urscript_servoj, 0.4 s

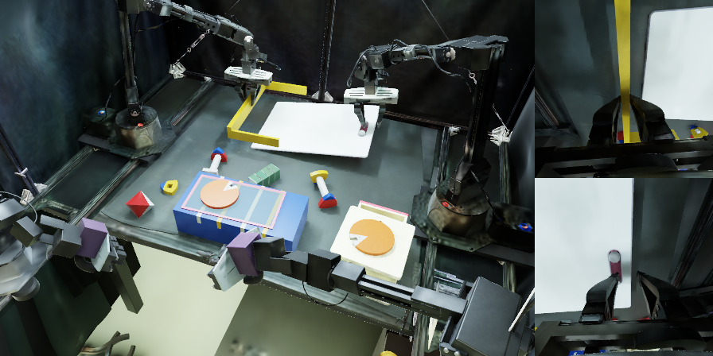R joints -40 12 14 -8 71 52, 246 -203 83, 2 -18 -98, 4 -98 18, 34. L joints 43 7 21 -2 59 -50, 235 198 73, 0 -3 -100, 4 -100 3, 14. Camera -799 -279 800, 68 27 -68, 37 -93 0
servoj([-0.7028, 0.2093, 0.2378, -0.1327, 1.2373, 0.9018]) # right
rq_move(116) # right
servoj([0.7518, 0.1232, 0.3650, -0.0266, 1.0330, -0.8678]) # left
rq_move(199) # left

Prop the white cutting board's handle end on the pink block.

servoj([-0.6905, 0.1763, 0.1701, -0.1290, 1.3243, 0.9020]) # right
rq_move(117) # right
servoj([0.7523, 0.1672, 0.4140, -0.0224, 0.9594, -0.8804]) # left
rq_move(255) # left
